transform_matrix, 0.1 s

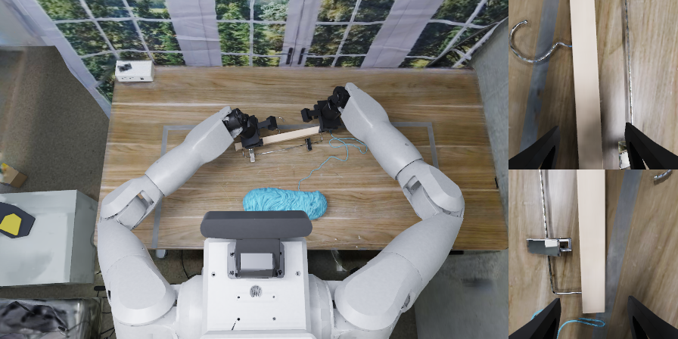R 633 -253 68, -4 25 -97, 98 20 1, 55. L 580 -26 62, 6 -42 -91, -99 -16 0, 55. Camera 48 10 1371, 30 -1 -95, -1 -100 1
right matrix: -0.193 0.981 -0.036 0.633 0.949 0.195 0.247 -0.253 0.250 0.014 -0.968 0.068; gripper: 0.055
left matrix: 0.150 -0.987 0.064 0.580 -0.894 -0.163 -0.417 -0.026 0.422 0.005 -0.907 0.062; gripper: 0.055

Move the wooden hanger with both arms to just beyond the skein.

right matrix: -0.195 0.980 -0.044 0.631 0.947 0.199 0.254 -0.251 0.257 0.008 -0.966 0.066; gripper: 0.056
left gripper: 0.056
